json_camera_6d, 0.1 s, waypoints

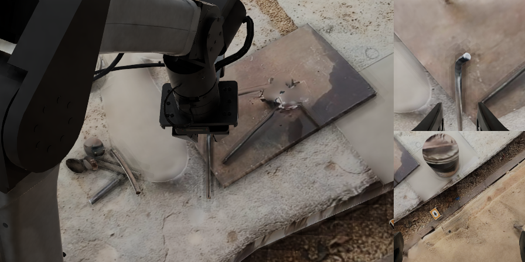R 352 -71 339, 20 4 98, 97 10 -21, 98. L 13 5 736, 13 48 87, 99 -3 -13, 30. Camera 701, -13 -47 -87
{"right": {"position": [0.352, -0.071, 0.339], "rotation": [0.110, -0.994, 0.022, 0.973, 0.103, -0.205], "gripper": 0.098}, "left": {"position": [0.013, 0.005, 0.736], "rotation": [0.037, -0.875, 0.482, 0.991, -0.029, -0.129], "gripper": 0.030}}

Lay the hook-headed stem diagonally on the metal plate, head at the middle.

{"right": {"position": [0.352, -0.071, 0.339], "rotation": [0.110, -0.994, 0.022, 0.973, 0.103, -0.205], "gripper": 0.098}, "left": {"position": [0.013, 0.006, 0.736], "rotation": [0.027, -0.874, 0.485, 0.991, -0.039, -0.126], "gripper": 0.030}}
